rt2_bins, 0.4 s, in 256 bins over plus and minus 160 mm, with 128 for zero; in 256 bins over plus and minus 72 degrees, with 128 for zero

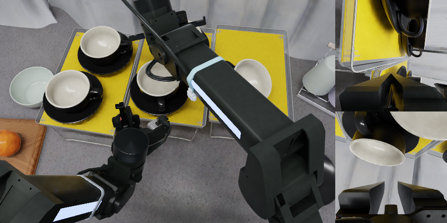R 626 -9 255, 82 -4 -57, -8 98 -18, 23. L 441 96 159, 93 9 -35, 35 3 94, 0. Camera 149 -9 752, 43 1 -90, -2 -100 -2

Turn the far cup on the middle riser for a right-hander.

0 134 129 114 130 127 125 189 128 128 122 128 127 128 255
